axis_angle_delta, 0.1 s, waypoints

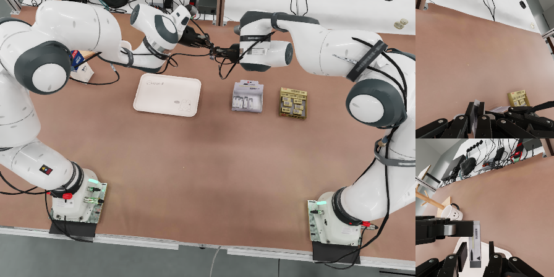R 563 13 233, 46 67 -58, 33 -73 -59, 34. L 589 38 250, 31 -70 -64, -29 -71 64, 10. Camera -210 -8 1085, 41 2 -91, 9 -100 2

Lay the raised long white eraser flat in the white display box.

right position: 0.2 0.1 0.1; rotation: -0.58 -0.80 -0.14 0.7; gripper: 3.5
left position: 0.0 0.1 0.0; rotation: 0.19 0.35 -0.92 0.4; gripper: 0.0
